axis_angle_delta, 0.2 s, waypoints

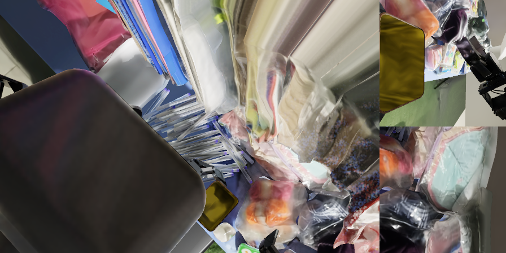R 224 -307 160, 80 21 -57, 25 -97 0, 106. L 147 -123 100, 2 -95 -31, -100 -3 0, 96. Camera 138 -60 929, 12 12 -98, 71 -71 0

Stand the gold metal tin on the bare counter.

right position: 0.0 0.0 0.0; rotation: 0.33 0.69 0.65 0.1; gripper: 10.6
left position: -0.2 -0.5 -1.8; rotation: 0.28 -0.09 0.96 0.9; gripper: 7.9
